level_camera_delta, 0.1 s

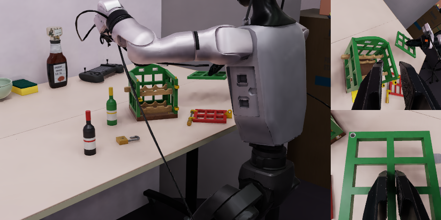R 158 371 1482, -64 75 17, 32 7 94, 10. L -85 228 1260, 34 42 84, 83 -56 -5, 19. Camera 466, 0 32 95, 100 0 0

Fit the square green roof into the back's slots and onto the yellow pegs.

R481476483496493500490 L500500500500500500499
